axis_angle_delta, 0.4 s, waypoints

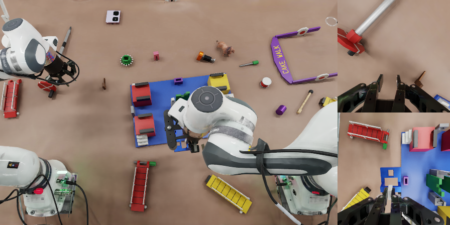R 116 -53 196, -2 4 -100, 99 16 -2, 10. L 410 471 93, -6 -14 -99, 66 -75 7, 32. Camera -94 15 1027, 35 1 -94, 1 -100 -1

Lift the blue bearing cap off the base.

right position: -5.4 -0.5 -6.5; rotation: -0.95 -0.28 -0.11 7.0; gripper: 0.0
left position: 1.0 6.6 1.4; rotation: -0.32 0.36 0.88 17.3; gripper: 3.2
